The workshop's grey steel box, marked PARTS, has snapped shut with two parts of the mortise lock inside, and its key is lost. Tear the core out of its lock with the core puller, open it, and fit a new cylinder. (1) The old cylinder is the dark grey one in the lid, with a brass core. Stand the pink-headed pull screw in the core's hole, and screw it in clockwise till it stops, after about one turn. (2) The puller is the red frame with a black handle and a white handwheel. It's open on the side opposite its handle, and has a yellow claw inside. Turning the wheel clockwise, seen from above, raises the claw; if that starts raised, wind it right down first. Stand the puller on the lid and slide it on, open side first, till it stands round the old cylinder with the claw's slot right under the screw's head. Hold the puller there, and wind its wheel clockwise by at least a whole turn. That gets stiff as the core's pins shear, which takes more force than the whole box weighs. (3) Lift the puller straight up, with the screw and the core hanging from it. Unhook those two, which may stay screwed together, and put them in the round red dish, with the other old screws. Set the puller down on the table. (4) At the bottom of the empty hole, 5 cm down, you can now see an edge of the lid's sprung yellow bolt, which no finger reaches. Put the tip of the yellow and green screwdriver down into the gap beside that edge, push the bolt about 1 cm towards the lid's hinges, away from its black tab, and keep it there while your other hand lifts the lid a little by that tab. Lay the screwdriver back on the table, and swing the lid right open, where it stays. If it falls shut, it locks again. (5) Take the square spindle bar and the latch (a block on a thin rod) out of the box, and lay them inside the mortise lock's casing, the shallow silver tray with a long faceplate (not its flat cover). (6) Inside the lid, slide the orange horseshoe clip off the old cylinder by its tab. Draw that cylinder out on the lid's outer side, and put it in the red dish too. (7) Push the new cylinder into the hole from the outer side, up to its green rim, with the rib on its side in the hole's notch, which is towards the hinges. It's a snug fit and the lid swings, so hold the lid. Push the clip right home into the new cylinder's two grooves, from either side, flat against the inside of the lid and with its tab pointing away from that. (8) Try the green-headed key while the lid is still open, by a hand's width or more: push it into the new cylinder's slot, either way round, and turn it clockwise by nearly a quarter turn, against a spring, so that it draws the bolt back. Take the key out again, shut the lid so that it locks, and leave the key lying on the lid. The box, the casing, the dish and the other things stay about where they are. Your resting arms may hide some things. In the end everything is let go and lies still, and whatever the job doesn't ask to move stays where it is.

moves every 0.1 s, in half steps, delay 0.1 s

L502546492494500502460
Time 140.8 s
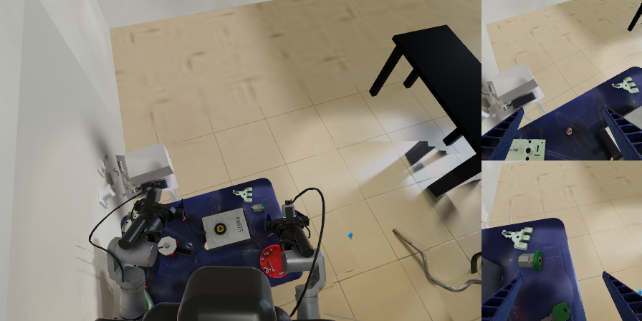C563 R544790341487560579599502515104e555752223 L438755343514556582598501482103e423753237

L505592486486498501460
L507620478480498501460e478498459
L507616478482498501460e466494466
L503618476482498503472
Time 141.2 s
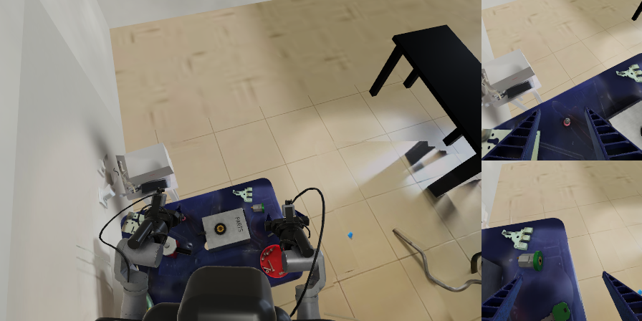C563 R544790341487560579599502515104e555752223 L439772341513563577599500483051e422753231

L505618478482498503487
L505604480484498501500e478494491
L507590482486500501500e468492498
L503564488492502504500
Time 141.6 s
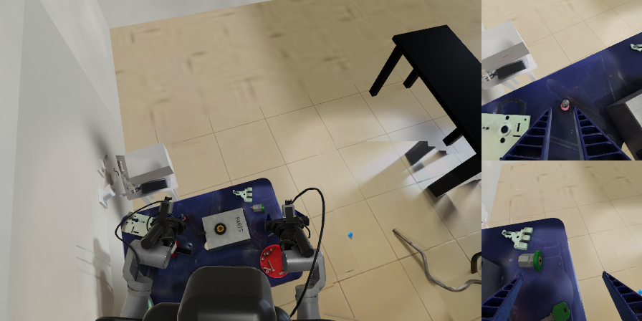C563 R544790341487560579599502515104e555752223 L440794338511571570599500485030e419752228

L502544492494500502500
L500520496e484496505
L502506498e482496505
hold
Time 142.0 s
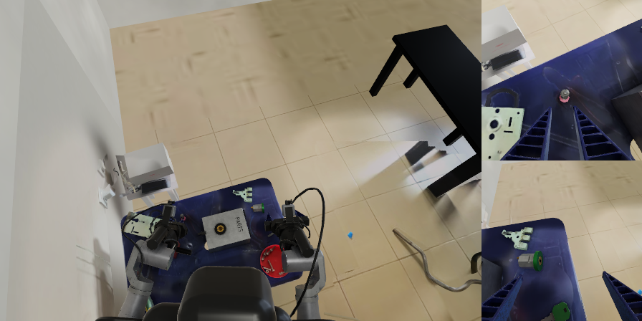C563 R544790341487560579599502515104e555752223 L440801336510574567599500485030e417752228

hold
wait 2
L503510510
L507520520
L505518512
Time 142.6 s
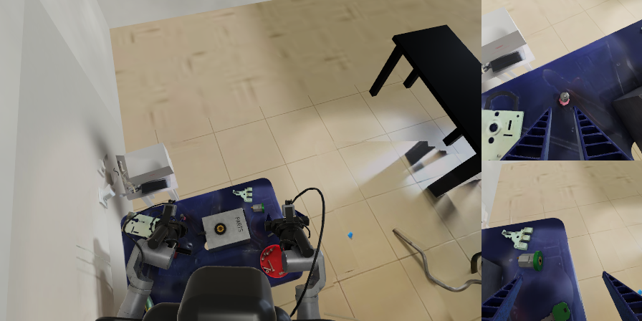C563 R544790341487560579599502515104e555752223 L440802338510573567599500485030e416751230

L505514510e481494517
L503516514e477494519
L501516514
L504512506
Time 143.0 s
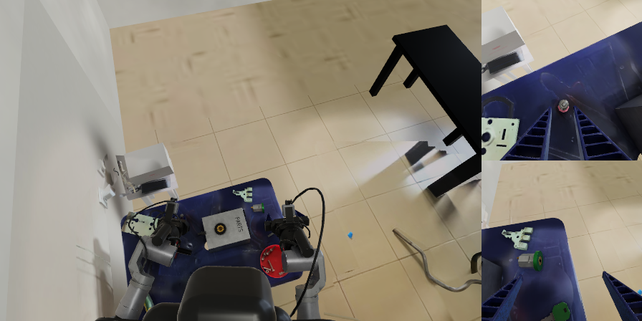C563 R544790341487560579599502515104e555752223 L441805340510573567599500485030e414751233

L502510506
L502510506
L502510508e487494511
L502510508e485494513
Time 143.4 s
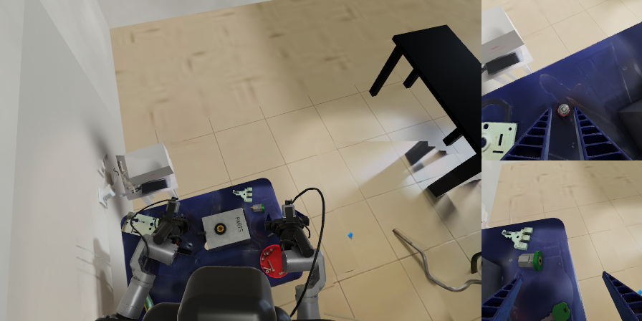C563 R544790341487560579599502515104e555752223 L442807342510573567599500485030e414751235

L500510508
L502508504
L500504502
hold
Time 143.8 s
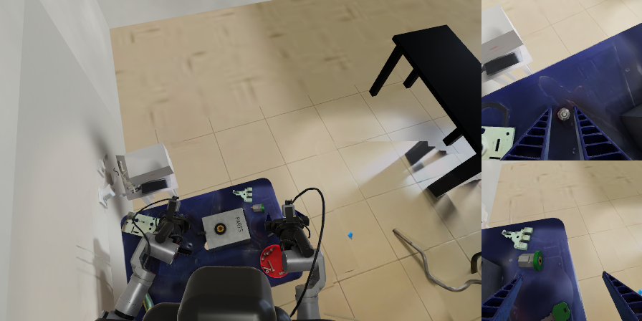C563 R544790341487560579599502515104e555752223 L442809343510574567599500485030e413750237

hold
hold
R500500500500500500460 L502502500500500500470
R500500500500500500460 L502502500500500500470
R500500500500500500460 L500500500500500500483
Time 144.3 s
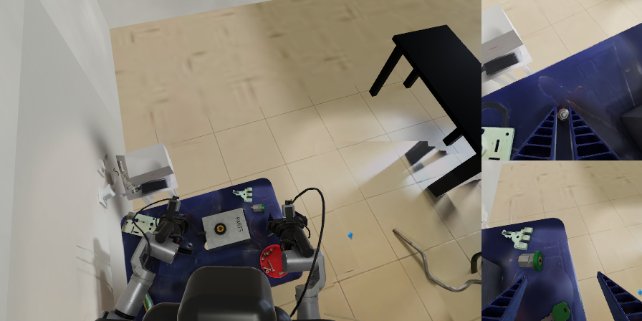C563 R544790341487560579599502515080e555752223 L442809343510574567599500485015e413750237

R500500500500500500463 L500500498500500500488
R500500500500500500475 L500500498500500500488
R500500500500500500490 L500500500500500500488
hold
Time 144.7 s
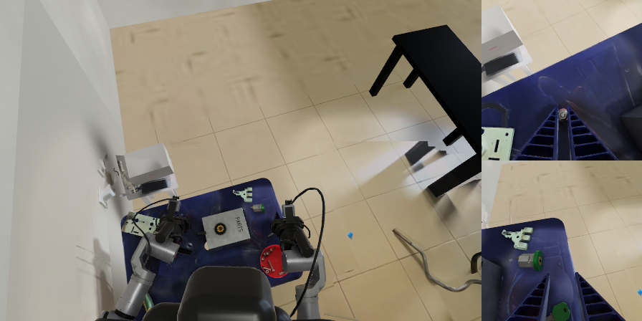C563 R544790341487560579599502515034e555752223 L442809343510574567599500485013e413750237

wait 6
L500478498
L500456498
Re534494502 L504448500498500492490
Re546492502 L506454496495500486490
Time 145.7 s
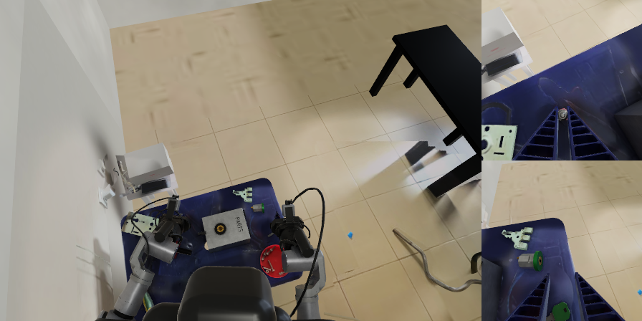C563 R544790341487560579599503514034e556752223 L443804343511574566599499484013e412750237

L508460494489498477490
R496500500 L514468493486498469490
Re528492505 L514470493486498467490
Re536490506 L512472491484500467490
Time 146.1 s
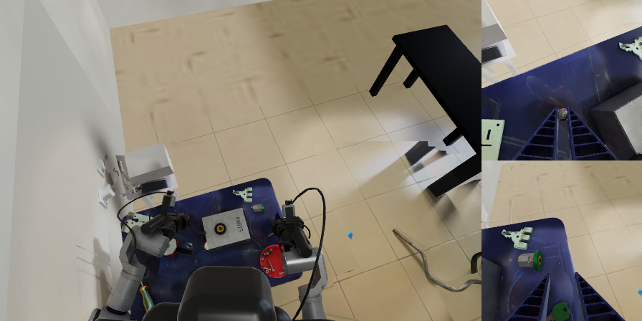C563 R544790341487560579599503514034e561751223 L446796341526576559597478486013e408748240

R474488493508484494500 L512474491484500467490
R451476486514472491500 L510474493484498469490
R443474477514468491500 L513476489484498467490
R443472477516468491500 L514476491484498467490
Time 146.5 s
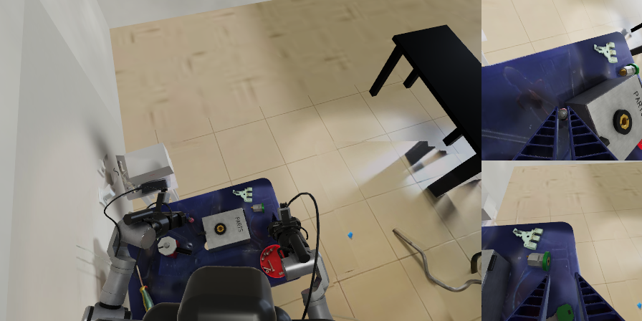C563 R538787340480556581596497527034e568748221 L451791338545574550588454490013e405746243

R443474475516468491500 L513478489482498467490
R441476475516468491500 L514474491484498467490
R443474477516468491500 L512476491484498467490
R443474475514468491500 L515476489484500467490
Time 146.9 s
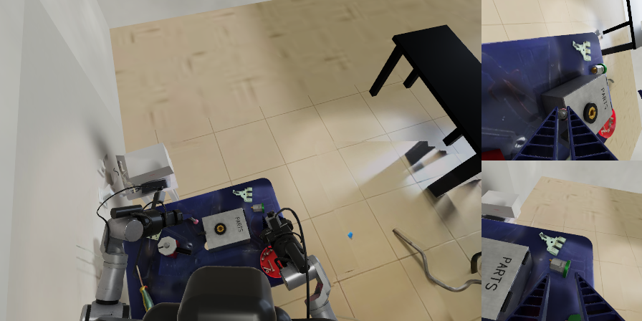C563 R527781335465548581587486547034e576745219 L455785335562567541574432498013e405745245

R443474475514468491500 L517476489482500467490
R441472477516466491500 L517476489482498465490
R441472477516466491500 L517476489484498465490
R441472477516468491500 L517476489484498465490
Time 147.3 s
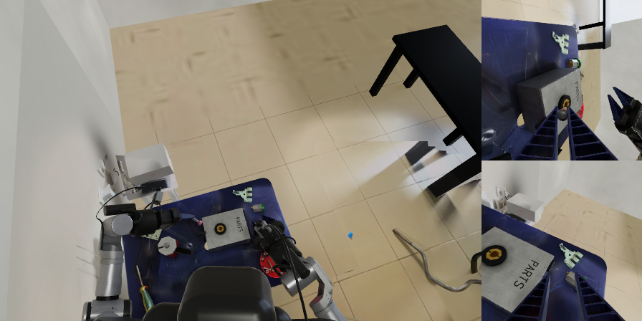C563 R516776331449542575573474563034e584740221 L458780333577554534554416508013e406745248

R441470477516468491500 L519474489482500465490
R441472477516466491500 L519476489482500465490
R443472477518466491500 L516476491482500467490
R443472477516468491500 L517476489482498467490
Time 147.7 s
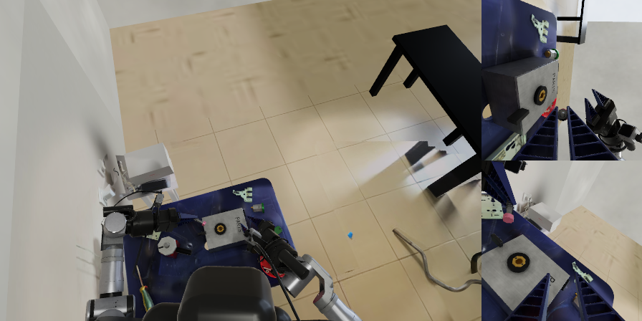C563 R504770326435537567554461574034e591736228 L462775330589536528532407519013e408746250

R443474477516468491500 L519474489484498465490
R441470477518466491500 L519476487482500465490
R449476477514470491500 L517476489484500467490
R457480482512476493500 L514480493487498473490
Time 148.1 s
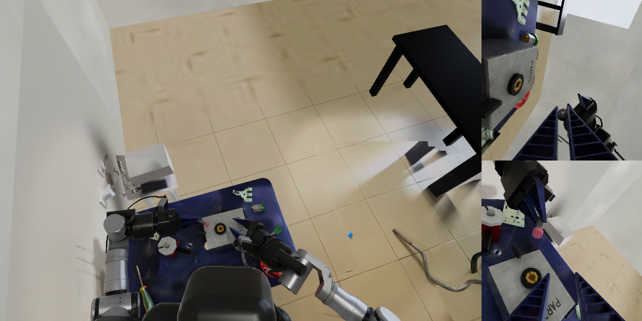C563 R493765322424535555533448579034e595730238 L466769328595517525508405531013e411747252

R465482484510480495500 L510486493489500479490
R478490491506488496500 L504492496493500488490e492496500
R484492493504490496500 L504492498495500490490e488496497
R482492491504488496500 L506496492495500490490
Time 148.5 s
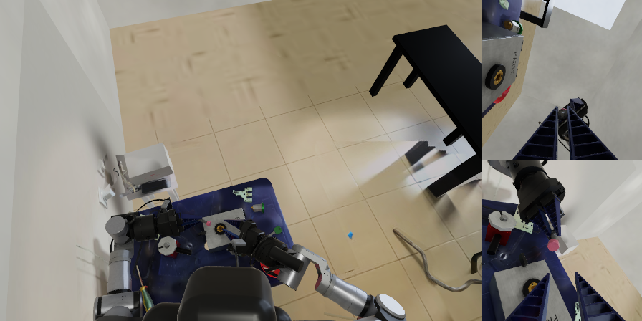C563 R487762319419534548522443579034e597727245 L468766327597505525495407537013e413747252

R482490491506490496500 L506496492495500490490
R486494493504492498500 L504496494494500492490
R486496493504492498500 L502496496496500494490
R488496495504494498500 L502494496496500492490
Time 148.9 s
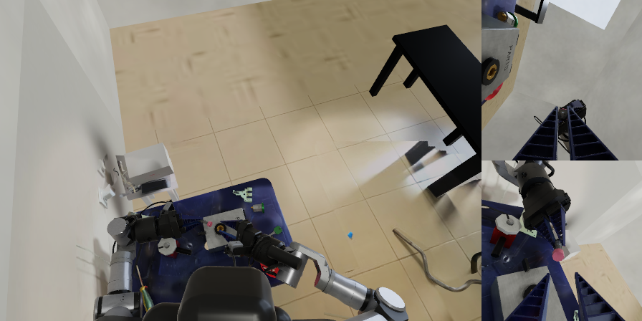C563 R484760318417534543516440578034e597725249 L469765326597500525490409540013e413747252

R490496496502494498500 L502494496496500492490e492498500
R490496496502494498500 L504494498496500494490e490496498
R492498498504496498500 L502502496
R496500498
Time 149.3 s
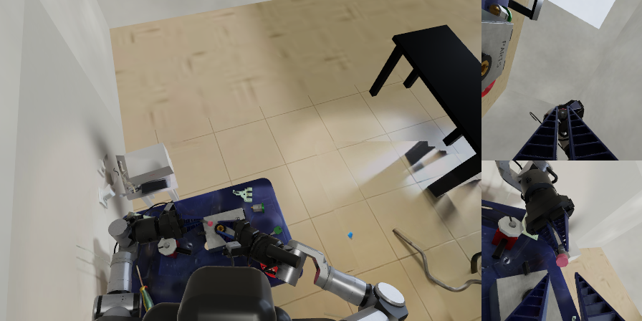C563 R482759317415534541512438577034e597724252 L470764326597496525485410542013e412747252

hold
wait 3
R496504502512494495500
R490508505523488489500
R488510507527488487500
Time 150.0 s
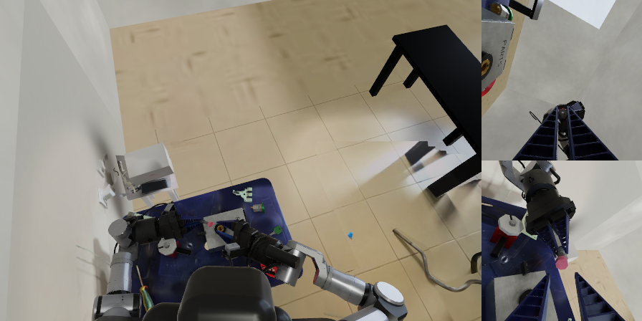C563 R481759317415534540507432573034e596724252 L470764326597496525485411542013e412747252

R486510507527490487500
R484510507516494491500
R484508507508496494500
R488506507506496498500
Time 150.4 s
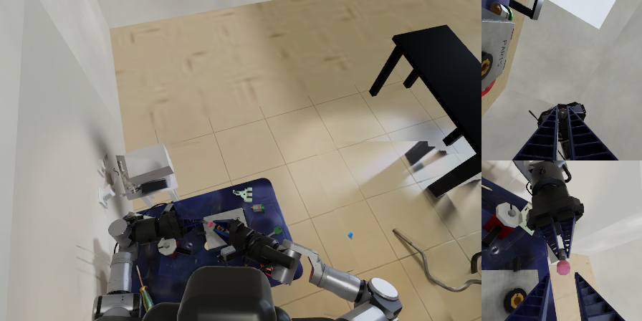C563 R478761319415535540498422562034e594725255 L470764325597496525485411542013e412747252

R490506505
R490506505
R488504505
R488506507
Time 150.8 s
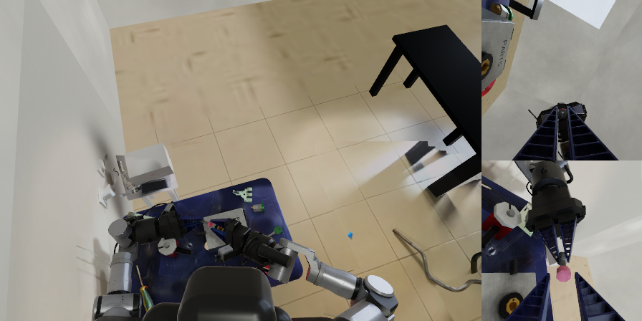C563 R476762320415534540497421561034e592726257 L470764325597496525485411542013e412747252

R492504506
R498502502
hold
hold
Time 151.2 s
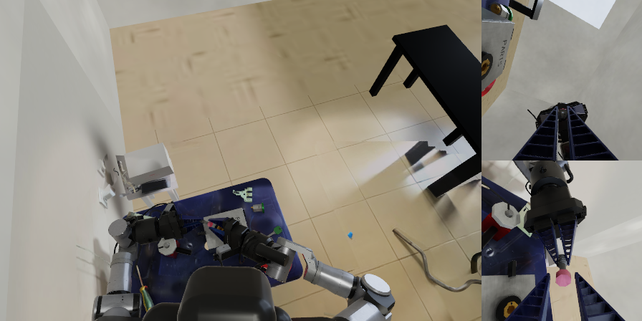C563 R474763320415534540497421561034e591727257 L470764325597496525485411542013e412747252

hold
R500502500500500498466
R500502500500500498466
R500498500500500500480
R500498500500500500482
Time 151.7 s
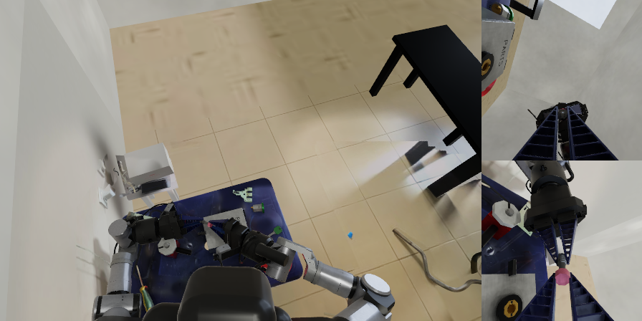C563 R475763321415535540496421561018e591727257 L470764325597496525486411543013e412747252

R498498500500500500482
R498498500500500500482
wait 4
L500498500500500498540
L500498500500500498540
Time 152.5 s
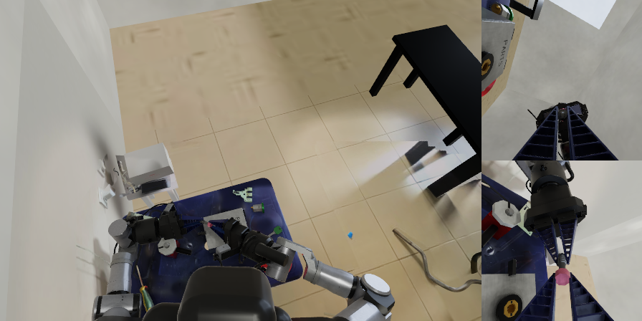C563 R474763321415535540496421561018e591727257 L470764325597496525485411543017e412747252

L502502500500500500540
L500502498500500500540
L500502498500500500529
L500502500500500500515
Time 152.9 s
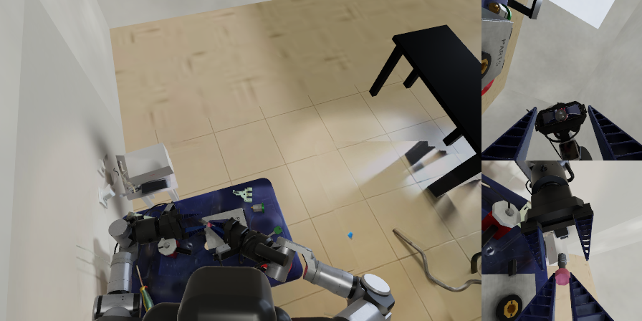C563 R474763321415535540496421561018e591727258 L470764326597495525485411543074e412747252

hold
hold
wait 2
L482504493
L464504490
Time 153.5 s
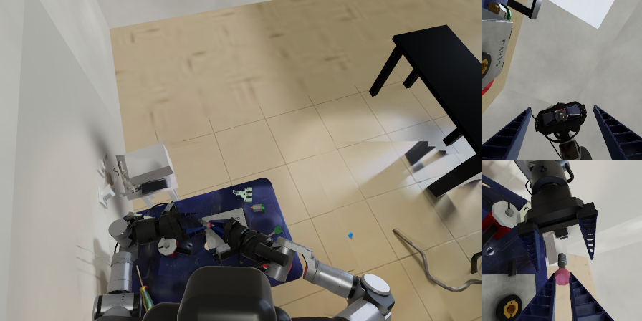C563 R474763321415535540496421561018e591727258 L469764325597495525484411543083e411747252

L452508490502500508500
L455514488503500514500
R504508502493502486490 L457518486507502524500
R508516504483504471490 L459524484508504530500
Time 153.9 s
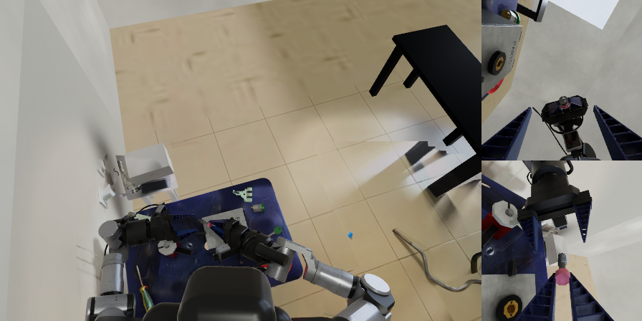C563 R475764321416537540494422562019e590727259 L461766323597501524491409541083e407745251

R506512506484504467490 L459524486510504535500
R506510506484502467490 L461526484510504537500e453480472
R506512504482502467490 L461524484510504537500e453480472
R506512506482504465490 L461526480510504535500
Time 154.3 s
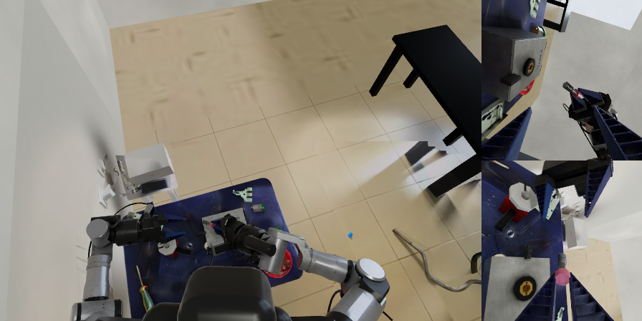C563 R477767321429561535479434572018e586722269 L452770321595523523515407534083e399742246

R508516508482504465490 L461526482510504535500
R509516510484502465490 L459526484510504537500
R511518511482504465490 L459522484510504537500
R509518510482504465490 L461522484510504535500
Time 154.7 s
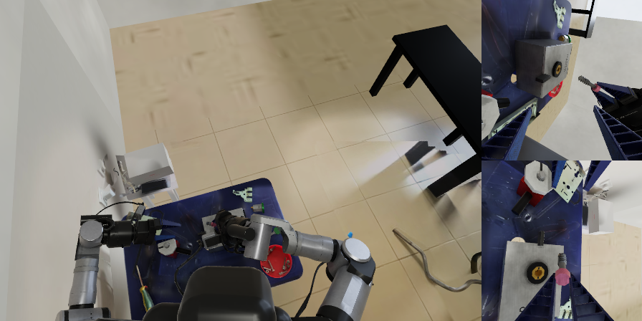C563 R478770322447581527467452581018e576716282 L444776317586545523539412526083e392738241

R509518510482504465490 L461524484512504535500
R511516511484504467490 L463522486510502533500
R508510508489504479490 L475512489505502520500
R510512508489504477490 L490504496502502508500
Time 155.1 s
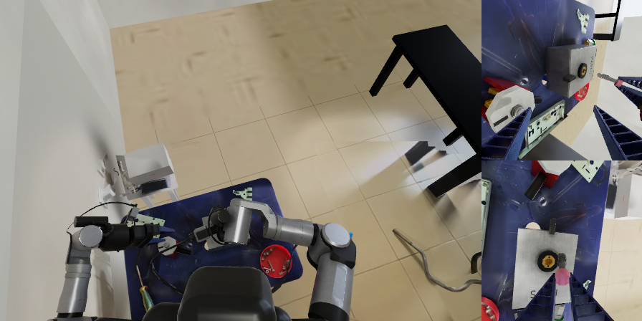C563 R480773323467593517460470587018e561711291 L437780315575562525559421519083e387735236

R514518505484504469490
R510516508482504465490
R513516511482506465490
R512516509485504473490
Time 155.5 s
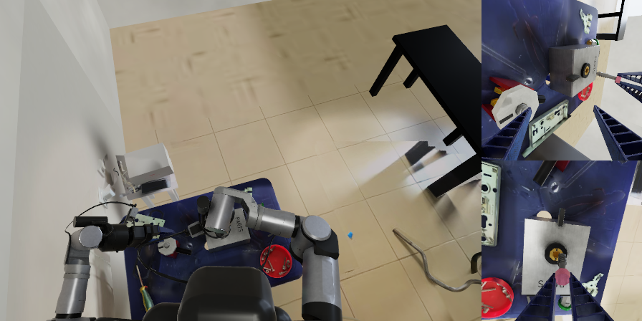C563 R482776324488599506458489590018e548707295 L436780314574563525560422519083e387734236

R510516506491504482490
R508514504493504488490e468474504
R506512500496502494490e484474505
R508512506
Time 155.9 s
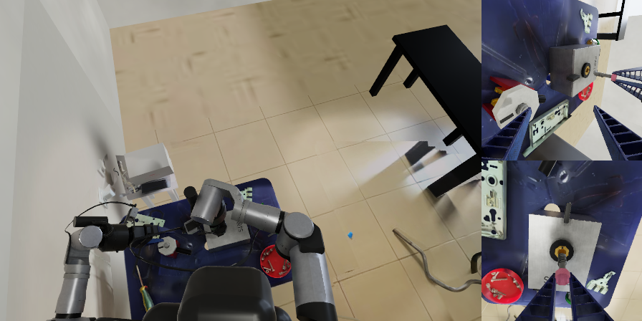C563 R482779324499600499459500591018e538703296 L436780314573563525560423519083e387734236

R506514500
R502510500
R504506500
R504504500e498492502
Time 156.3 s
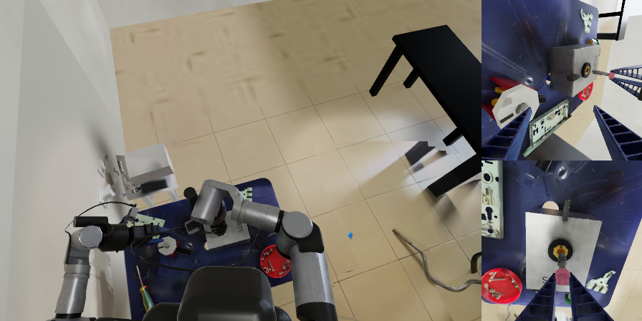C563 R483780325500600500459500591018e538702296 L436780314573563525560423519083e387734236

R504504500e498492502
R504500502
hold
hold
